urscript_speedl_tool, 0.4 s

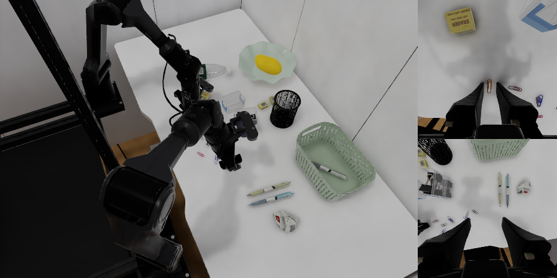R 57 731 421, 34 94 7, 27 -3 -96, 63. L -60 871 656, 0 100 -1, 75 -1 -66, 23. Camera 883, -1 84 54, 100 1 0

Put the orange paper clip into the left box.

speedl(in_tool([-0.046, 0.108, -0.001, 0.07, -0.10, -0.22]), a=5) # right
rq_move(92) # right
speedl(in_tool([0.000, 0.000, 0.000, 0.00, 0.00, 0.00]), a=5) # left
rq_move(198) # left
